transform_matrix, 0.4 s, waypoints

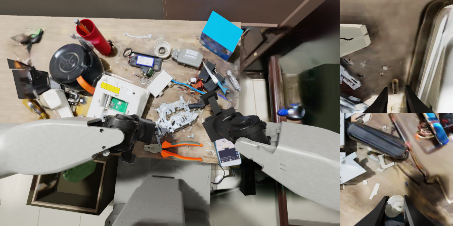R 359 -176 14, 19 13 -97, 53 -85 -1, 21. L 320 62 18, 5 0 -100, 20 98 1, 21. Camera 328 -53 514, 10 5 -99, 7 -100 -4
right matrix: 0.825 0.534 0.186 0.359 0.518 -0.845 0.131 -0.176 0.227 -0.011 -0.974 0.014; gripper: 0.021
left matrix: -0.978 0.203 0.055 0.320 0.203 0.979 -0.003 0.062 -0.054 0.008 -0.998 0.018; gripper: 0.021

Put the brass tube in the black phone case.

right matrix: 0.824 0.534 0.188 0.359 0.519 -0.845 0.127 -0.176 0.227 -0.007 -0.974 0.014; gripper: 0.000
left matrix: -0.978 0.201 0.055 0.317 0.201 0.980 -0.004 0.061 -0.055 0.007 -0.998 0.012; gripper: 0.022
